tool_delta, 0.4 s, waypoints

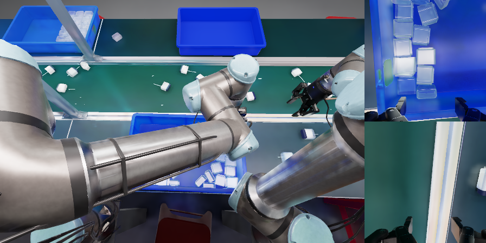R 477 720 387, -26 96 -7, 5 -6 -100, 62. L 146 665 306, 0 100 0, -99 0 12, 75. Camera 765, -1 91 41, 100 1 0

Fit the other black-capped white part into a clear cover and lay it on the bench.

R368391542505520494499 L500500500500500500501
